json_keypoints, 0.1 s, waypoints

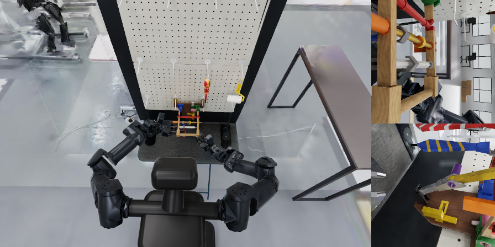R 540 -113 187, 77 59 -25, 63 -76 16, 20. L 504 -7 304, 3 -97 -25, -100 -3 -1, 5. Camera -149 -43 1369, 55 1 -83, 3 -100 1
{"right": {"points": [447.7, -183.3, 217.7, 527.2, -97.5, 184.2, 552.7, -127.9, 190.8]}, "left": {"points": [501.3, 109.3, 334.7, 492.1, -7.0, 304.3, 516.8, -6.4, 304.5]}}

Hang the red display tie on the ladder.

{"right": {"points": [440.6, -178.4, 216.4, 524.7, -95.0, 189.0, 548.3, -124.9, 198.4]}, "left": {"points": [501.9, 108.5, 333.5, 485.7, -7.9, 303.0, 523.5, -7.2, 303.5]}}
